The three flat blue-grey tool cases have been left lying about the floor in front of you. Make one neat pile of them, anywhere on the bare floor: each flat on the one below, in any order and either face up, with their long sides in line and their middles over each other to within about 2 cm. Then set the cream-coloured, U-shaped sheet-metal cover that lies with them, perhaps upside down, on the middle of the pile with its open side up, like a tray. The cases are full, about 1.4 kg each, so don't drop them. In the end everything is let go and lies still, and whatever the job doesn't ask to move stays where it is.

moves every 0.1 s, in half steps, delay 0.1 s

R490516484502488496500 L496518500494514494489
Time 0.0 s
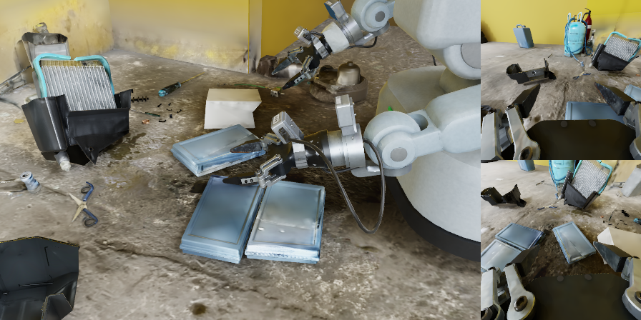C532 R518618532420558486481497598102e660543565 L487615424404525510510499600102e643565409

R482534470506474494500 L492534500490526488489
R474540466508468494500 L488542492486530484482
R474542464508470492500 L488544494486530484487e453494418
R472540464508470492495 L488544494486530486482e447492420
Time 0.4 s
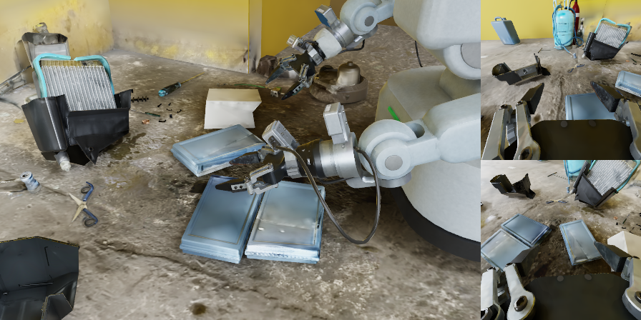C532 R516624527425562477467495594102e654547571 L486620425408533522525504597089e640565401

R472540462506468494495 L490546496486532484487
R474542466508468494494 L490548496486532484482
R474544466508470492500 L486544494486530484487
R472540464508470492500 L488546496486530484482
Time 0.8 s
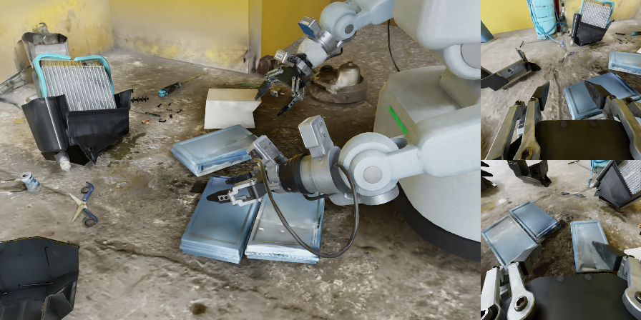C532 R510633519437568463444493583097e637554580 L483630424421547540549509587066e627563385

R472540464508468492500 L488544496486532484487
R472542466508468494500 L488546494486532484482
R472542468508470494500 L486546492486530484487
R474542466506470492495 L488548492486530484482
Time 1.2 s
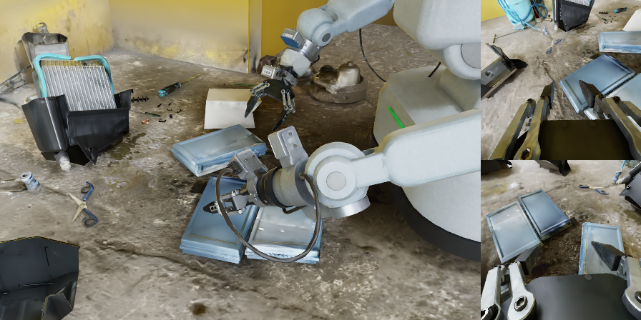C532 R506641511450573453427493568096e621559585 L482639425438559551569510572046e612561376

R472542466506470492495 L488546492486530484487
R470542468508470494494 L486546492486530486482
R472542466508468494500 L486544492486530486487
R480524478504482496500 L490528492490518490492
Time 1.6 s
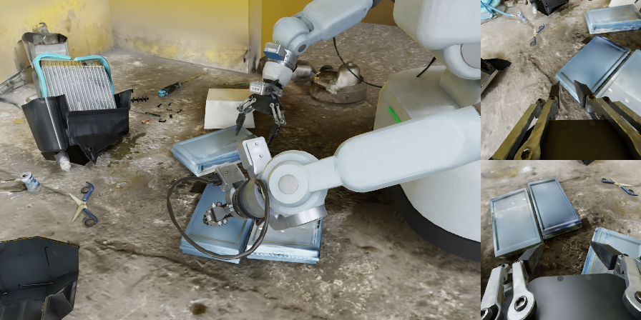C532 R502650504465578448413495550090e604563585 L480648424457570557584508554025e597561373

R480522482504486496500 L490524492492516492487
R486526478506482494500 L496530496492520490489
R482524476504480496500 L490528496492518490492
R486512486502488498500 L492516496496508494500
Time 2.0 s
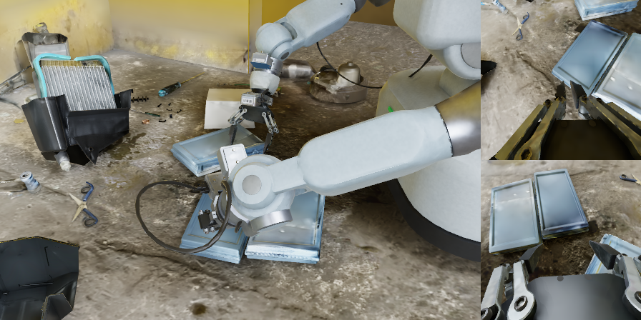C532 R499655499475581446407497538089e592566583 L479653423469576557591506541012e585560374

R490514490502492498500 L496514498496508494489
R492514486502492498500 L500516498496510494489
R492512486502490498500 L494512500496510496495
R492510490502492498500 L498514496496508496500
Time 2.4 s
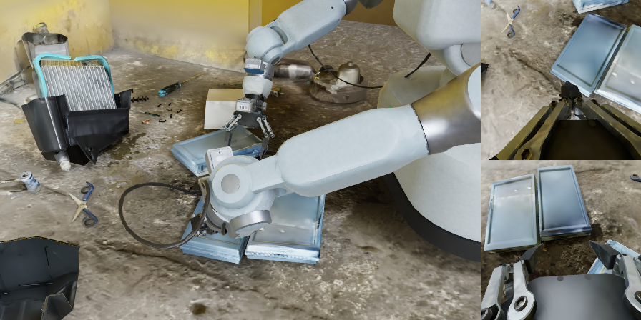C532 R497658497480582446405498531089e585566581 L478655423476579557594503535000e578560376

R490510490502492498500 L498514498496508496500
R494510488502492498500 L498514498496508494500
R492510488502492498500 L498512498496508494500
R494506492 L496508498
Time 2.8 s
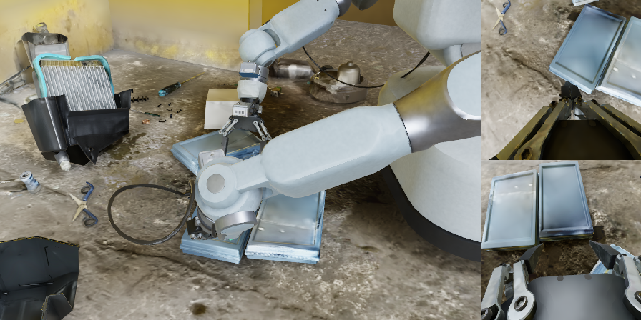C532 R496660495485583446403499526089e581567579 L478658423482581556596501529000e573560377

R496502496 L498504498
hold
hold
hold
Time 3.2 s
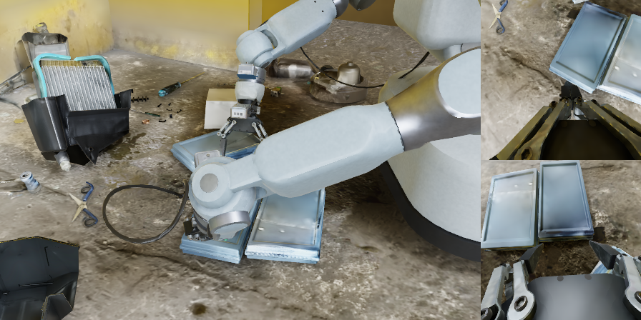C532 R495660495486583446403499525089e579567578 L477658423483581556596501528000e571560379

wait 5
R500520498 L502522502
R502542498 L502542502
R504552500500502500500 L502552500
R504550504 L500548496
R502546502 L500544498
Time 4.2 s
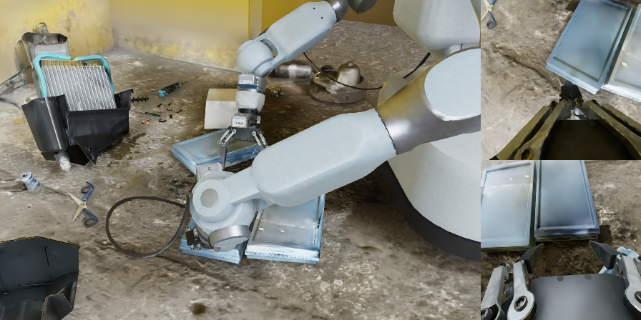C532 R495667494485583446403499525089e578569575 L478666424484581556596501527000e569561382

R502546498 L502544500
R496528486 L504528512
R494514478 L506514520
R492504476 L504504524
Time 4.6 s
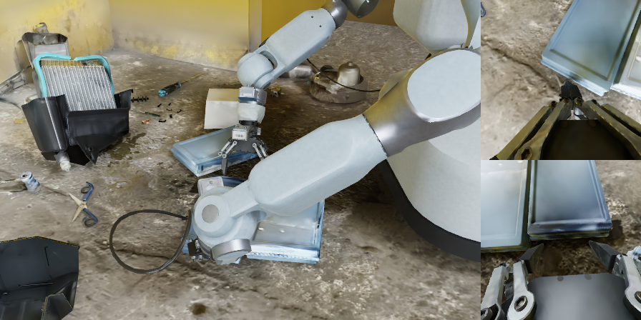C532 R495674492485583446403499525089e577570571 L478673425484582555596500528000e566563386

R494502482 L504502526
R496498486498500500500 L502498522502502502500
R496492484 L504496518
R494486476496498502500 L504494522504504502500
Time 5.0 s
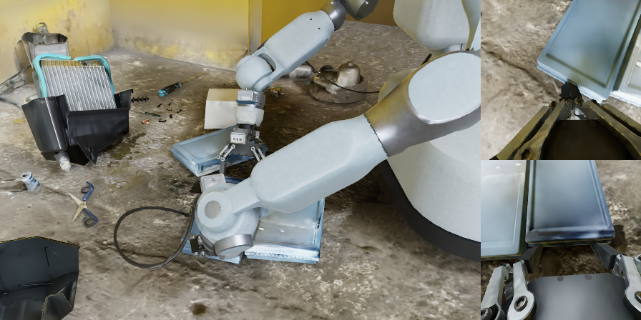C532 R494675490485583446403499525089e576571569 L479673428483582555596500528000e567563387

R492480470494498504500 L504494530504504502500
R492476462492498504500 L502492536506504502500
R490470454490498504500 L502490542508506502500
R488466450488496506500 L502486546508506502500
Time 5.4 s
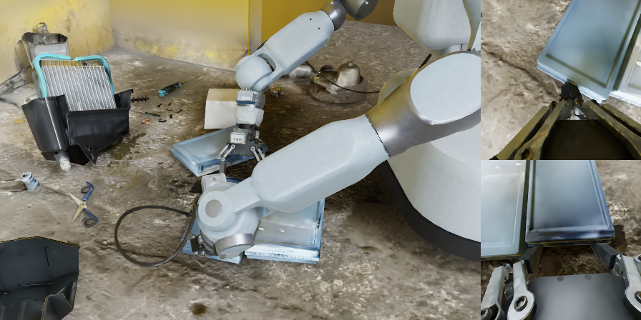C532 R494675490485583446403499525089e576571569 L479673428483582555596501527000e567564386

R488460444488496506500 L502484550510506500500
R490452442488496506500 L504476554510506500500
R491444438488496504500 L504468556510506502500
R490430440486496506500 L502454558510508502500
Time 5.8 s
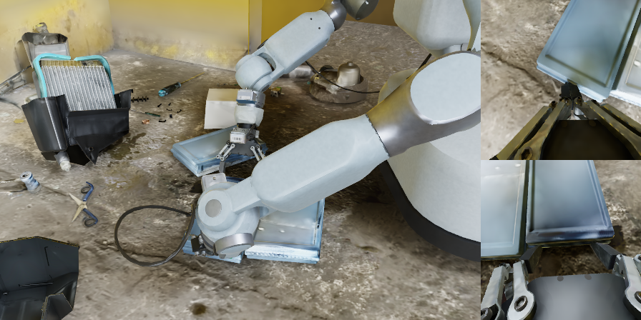C532 R494675490485583446403499525089e576571569 L479673428484582555596500527000e567563386

R488422440486496506500 L502446560512508502500
R488434442486496506500 L500454560512506502500
R488448440486496506500 L502470558512506502500
R492458440486496504500 L504480560512506502500
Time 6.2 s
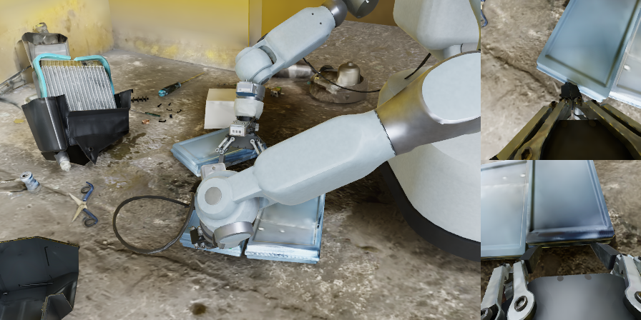C532 R494669490485583447403498525089e577570571 L479668428484582555596501527000e570563383

R492458440486496504500 L504480560512506502500
R490458440486496504500 L502480560512506502500
R490458440486496506500 L500478560512506502500
R490458442486496506500 L500478560512506502500
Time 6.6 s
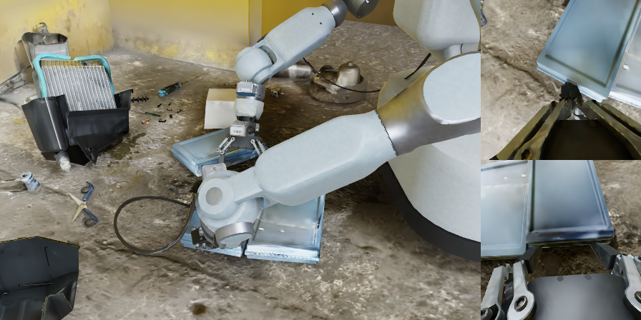C532 R494669489485583446403499525089e577570571 L480668428484582555596500527000e570563383

R490458440486496506500 L500478560512506502500
R490440442486496504500 L502462558512508502500
R492424442486496504500 L502444558510508502500
R494408442484496506500 L504426556510506502500
R498404444484496506500 L508420558510506502500
R514414446486496504500 L526430558510508502500
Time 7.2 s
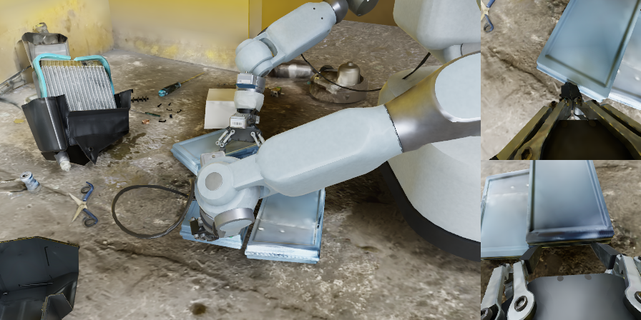C532 R495663489485583446403499525089e578569574 L480661427484583554596500527000e573561380

R526426446486494504500 L538442556512508502500
R548444442486494504500 L562462551512506500500
R562454441486494504500 L576474549512506500500
R546460442488496504500 L558480552512506502500
